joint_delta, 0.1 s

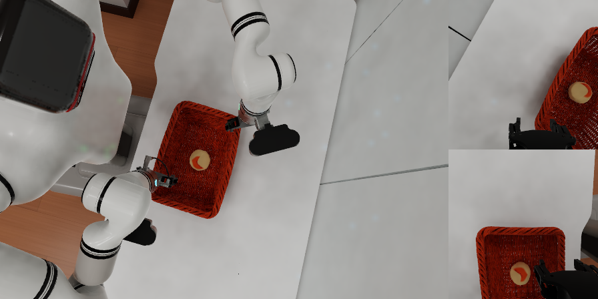R joints 34 106 -129 -127 49 107 176, 144 -85 124, -5 17 -98, -100 6 6, 61. L joints -67 -99 -55 -70 -68 89 184, 328 91 123, -5 5 -100, -90 -43 2, 62. Camera 320 -104 892, -4 16 -99, 97 23 0

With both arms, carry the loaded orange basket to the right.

R491512474478487522529501 L449467498576475487639501
